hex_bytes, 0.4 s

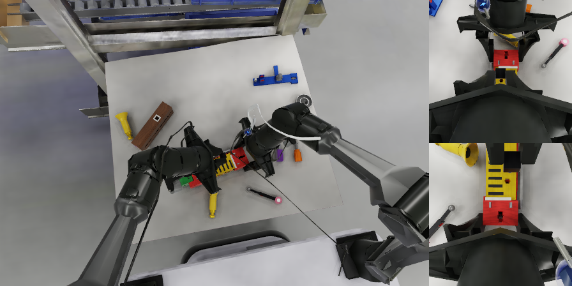R 84 731 167, -35 92 -16, -39 1 92, 50. L 16 656 150, 56 79 24, 39 1 -92, 14. Camera 750, 1 96 27, 100 -1 0

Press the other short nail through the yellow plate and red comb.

800800800800800800E7179F81586B7D77BC80BFFF
